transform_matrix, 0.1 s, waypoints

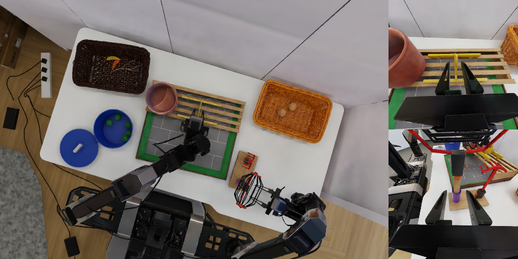R 268 -325 123, 18 95 -25, 98 -19 -1, 46. L 505 -25 123, 89 3 -45, 4 -100 0, 28. Camera 395 -37 1415, 3 1 -100, 27 -96 0
right matrix: 0.052 0.983 0.178 0.268 0.240 -0.185 0.953 -0.325 0.969 -0.007 -0.245 0.123; gripper: 0.046
left matrix: 0.446 0.038 0.894 0.505 0.019 -0.999 0.033 -0.025 0.895 0.002 -0.447 0.123; gripper: 0.028

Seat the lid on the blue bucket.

right matrix: 0.048 0.981 0.186 0.268 0.243 -0.192 0.951 -0.329 0.969 0.000 -0.248 0.124
left matrix: 0.584 -0.051 0.810 0.435 -0.058 -0.998 -0.021 0.048 0.810 -0.035 -0.586 0.146; gripper: 0.040
